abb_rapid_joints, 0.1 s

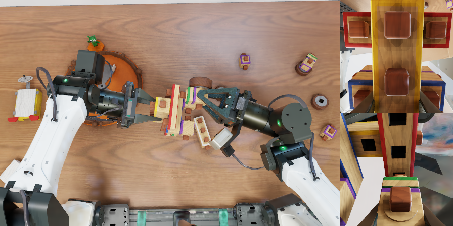R joints 17 63 26 47 -53 -87, 253 -37 317, 35 93 11, -13 -6 99, 31. L joints -9 85 65 -60 70 -92, 243 60 251, -6 -93 -35, 98 -12 15, 31. Camera 23 33 887, 32 0 -95, -1 -100 0
T_ROB_R: MoveAbsJ [16.9,63.1,26.4,46.9,-53.1,-87.4], vmax, fine, tool0;
T_ROB_R: g_MoveTo 30.8;
T_ROB_L: MoveAbsJ [-9.5,85.0,64.8,-60.1,70.1,-91.6], vmax, fine, tool0;
T_ROB_L: g_MoveTo 31.2;

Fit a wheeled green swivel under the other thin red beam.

T_ROB_R: MoveAbsJ [17.2,63.3,26.4,47.0,-52.5,-87.5], vmax, fine, tool0;
T_ROB_R: g_MoveTo 0.0;
T_ROB_L: g_MoveTo 0.0;
